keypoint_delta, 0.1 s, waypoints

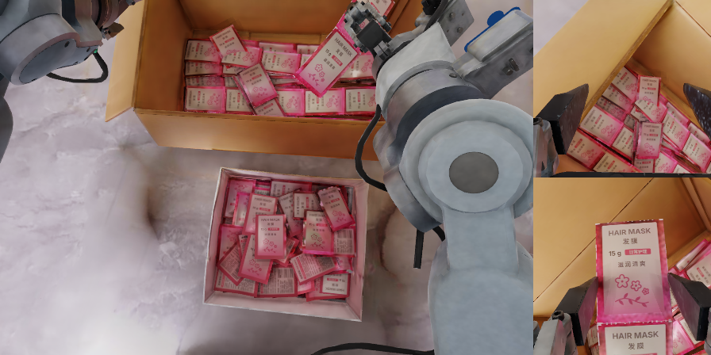R 118 424 276, -9 61 79, 73 58 -37, 59. L -211 433 313, -3 84 54, 79 -31 53, 75. Camera 713, -4 99 14, 100 4 0

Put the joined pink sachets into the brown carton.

R479545529507526484493509484 L499501500505499502498501498
